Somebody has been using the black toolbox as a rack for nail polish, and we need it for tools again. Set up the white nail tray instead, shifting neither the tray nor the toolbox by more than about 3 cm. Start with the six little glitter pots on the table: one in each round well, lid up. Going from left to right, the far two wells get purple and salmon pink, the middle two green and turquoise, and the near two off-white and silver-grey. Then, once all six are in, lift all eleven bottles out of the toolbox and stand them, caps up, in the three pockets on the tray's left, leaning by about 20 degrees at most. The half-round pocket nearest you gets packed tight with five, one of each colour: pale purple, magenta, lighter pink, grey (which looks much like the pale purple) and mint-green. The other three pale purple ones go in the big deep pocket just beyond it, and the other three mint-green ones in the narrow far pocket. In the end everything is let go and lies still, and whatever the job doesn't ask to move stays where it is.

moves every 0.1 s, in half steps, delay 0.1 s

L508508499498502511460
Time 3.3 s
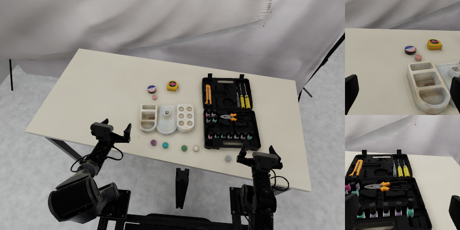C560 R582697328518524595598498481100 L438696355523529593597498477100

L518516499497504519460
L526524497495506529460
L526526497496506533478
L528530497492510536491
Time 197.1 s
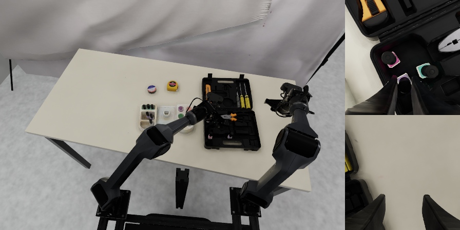C560 R623711377517593532589499455040 L544730382521590537587500451014

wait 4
L498492498
L498484498
L497460496504500497490
L498436498507500493490
L498404500509500492490
L499382504509500492490
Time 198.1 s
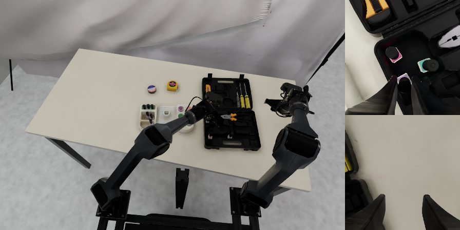C560 R623711377517593532589499455040 L542725381521591537587500451014

L485374505508500497490
L470372505508502497490
L450398507508502497490
L434422508508500497490
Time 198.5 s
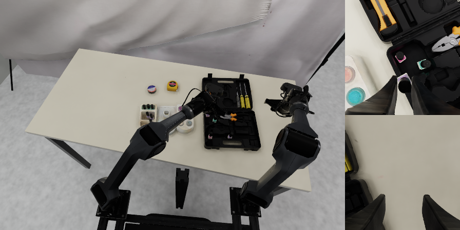C560 R623711377517593532589499455040 L538708381522590539587500450014

L422458508508500497490
L420480508508502497490
L423488510509502496490
L425490510509502494490
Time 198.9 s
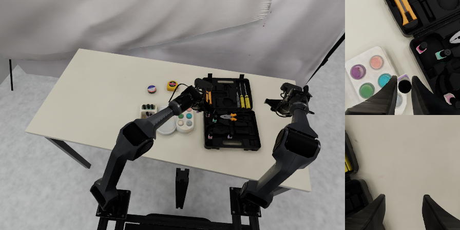C560 R623711377517593532589499455040 L524705381520590539587502451014

L425488510511502494490
L425488510511502494490
L425488512511502496490
L425488512511502496490
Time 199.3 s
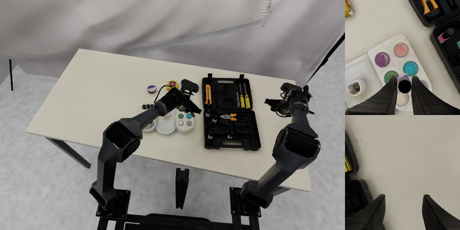C560 R623711377517593532589499455040 L510706381520589540587503450014

L423490510511502496490
L423490510511502496490
L423490510511502496490
L423490510511502496490
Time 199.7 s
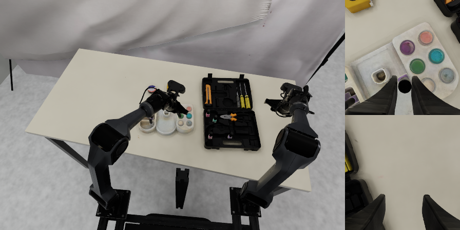C560 R623711377517593532589499455040 L495707381520588542587504450014

L423490510511504496490
L423492510509504496490
L423492510509502496490
L423492510509502496490
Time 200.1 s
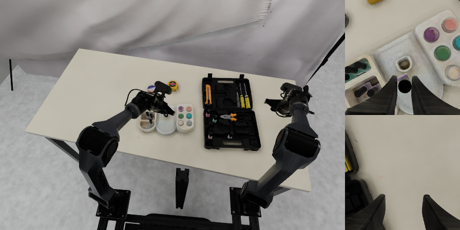C560 R623711377517593532589499455040 L481708382522588543586504449014

L421492510512502498490
L421494510512502498490
L447490510510500498490
L455492510510500498490
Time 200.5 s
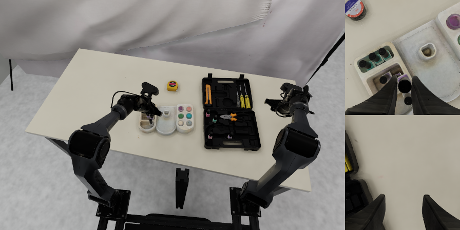C560 R623711377517593532589499455040 L468709382523587544586504449014

L457494510510500498490
L457498508510502500490
L465494508508500501490
L475498509508500499490
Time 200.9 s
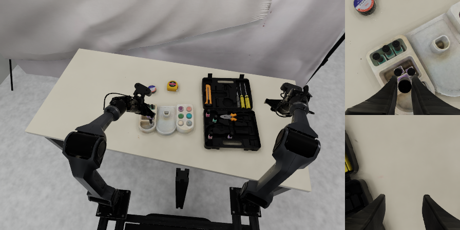C560 R623711377517593532589499455040 L462710382523586545585504448014

L481502510508498499490
L483504509508498499490
L483506509508498501490
L485506509506498501490
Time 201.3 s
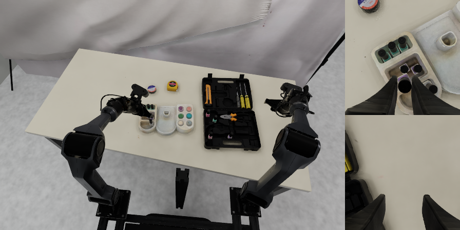C560 R623711377517593532589499455040 L460712382524585546585504448014

L485508507
L485510507
L487510506
L491506508
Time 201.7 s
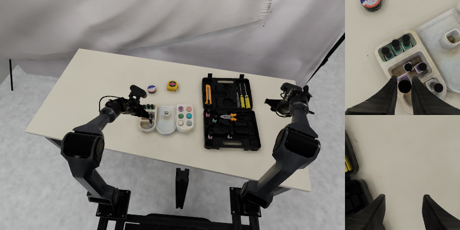C560 R623711377517593532589499455040 L458713382524585546585504448014

L495502507
L495500507
L495500507
L497500507
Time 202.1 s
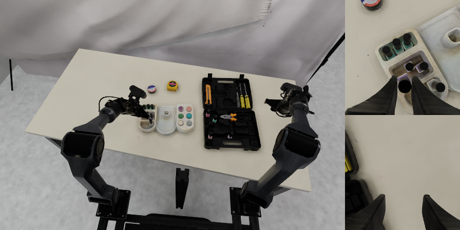C560 R623711377517593532589499455040 L458713382524585547585504448014

L497500505
hold
hold
hold
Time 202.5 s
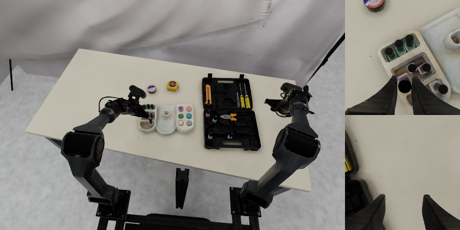C560 R623711377517593532589499455040 L457713383524584548586505449014

hold
L498506502
L497512505496500501490
L499526504494500501490
L503534506492502501490
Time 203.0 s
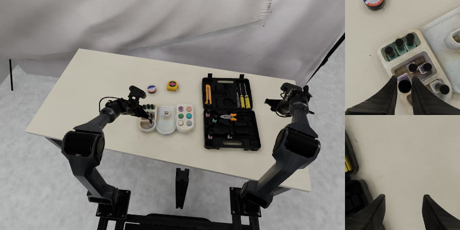C560 R623711377517593532589499455040 L457716383523585546586504449014

L506538509492502501490
L506536513492502501490
L504520513
L502514512496502501490
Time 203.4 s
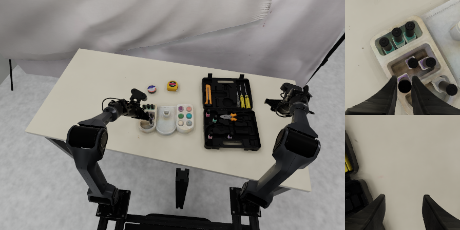C560 R623711377517593532589499455040 L457723383523588541586502449014

L502514512
L504516509496502501490
L503510508
L503506508
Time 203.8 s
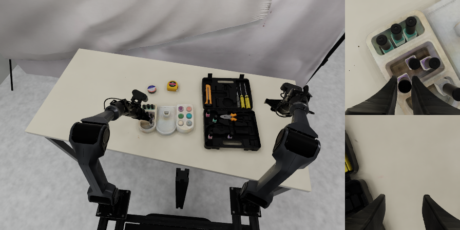C560 R623711377517593532589499455040 L457727384522589539586501448014

L503506508498502500490
L505510507
L505510507498500500490
L503508508
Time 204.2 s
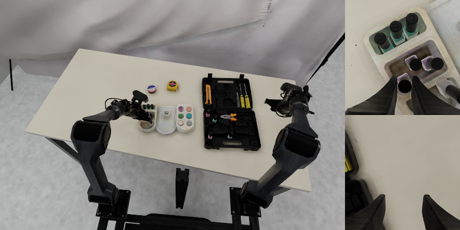C560 R623711377517593532589499455040 L457729384522590537586500448014

L503502508
L501498508
L503498506
L503498506
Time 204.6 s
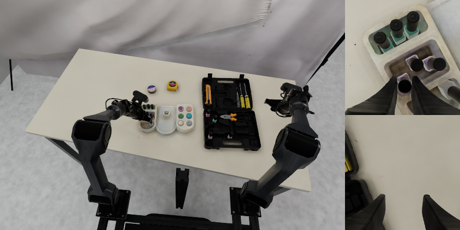C560 R623711377517593532589499455040 L457730384522590537586500449014

L503498506
L503498506
L503498504
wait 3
L500498500500502500514
hold
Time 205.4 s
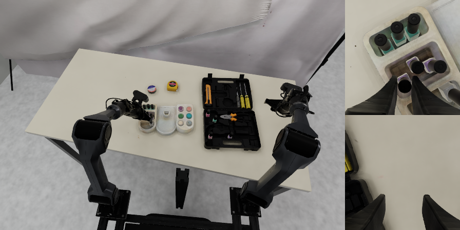C560 R623711377517593532589499455040 L457730385522590537586500449016

L500496500
L500494498500500500491
L500486498502500500491
L500478498504502499495
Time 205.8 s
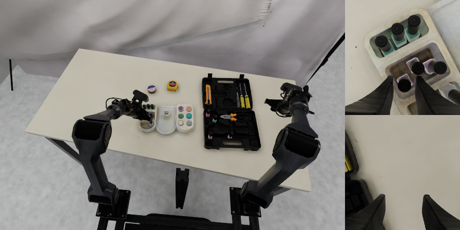C560 R623711377517593532589499455040 L457729385522590537586500449018

L510460498
L518446499502504500500
L543446500502506498507
L563452501502510498508
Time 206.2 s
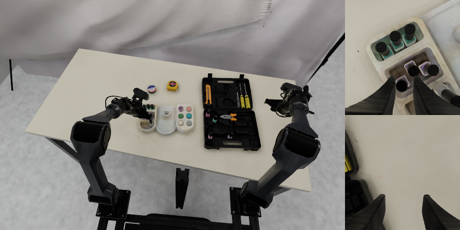C560 R623711377517593532589499455040 L460723385523589538585501447020

L580466502502512498505
L586476501502512498500
L586486503502512500500
L586496501500512500500
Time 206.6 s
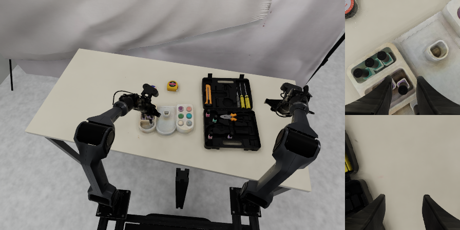C560 R623711377517593532589499455040 L474718387527588539581501441025

L584502501500512498500
L584502501500512498500
L584502503500514498500
L586502503500514498500
